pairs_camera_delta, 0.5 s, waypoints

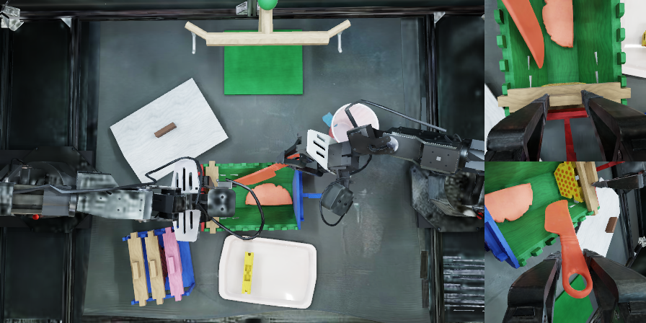R 86 1 747, -73 18 66, -68 -33 -66, 21. L -65 75 789, 45 5 89, 1 100 -7, 33. Camera 900, -2 -7 -100

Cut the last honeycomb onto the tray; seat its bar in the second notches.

R: position x=-6 y=-2 z=+11 rotation rx=-0.3 ry=-2.2 rz=+1.3 grip=-21 | L: position x=+0 y=+0 z=+0 rotation rx=+0.0 ry=+0.0 rz=+0.1 grip=-33
